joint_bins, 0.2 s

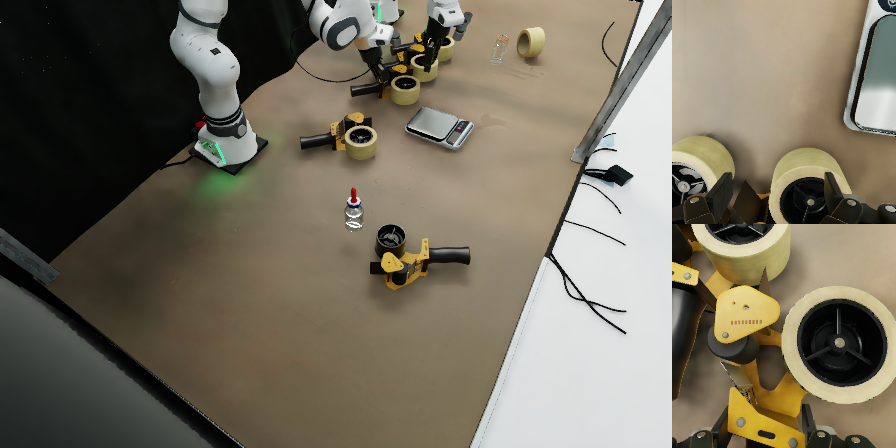R joints 73 21 -9 -136 4 178 5, 268 -1 61, 19 28 -94, 83 -56 0, 59. L joints -35 27 -14 -105 5 128 -57, 424 60 132, -8 0 -100, 12 -99 -1, 78. Camera 851 -1134 867, -37 48 -80, 84 54 -6

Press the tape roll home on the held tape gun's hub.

121 130 132 155 129 70 124 54 132 104 138 98 139 146 118 114
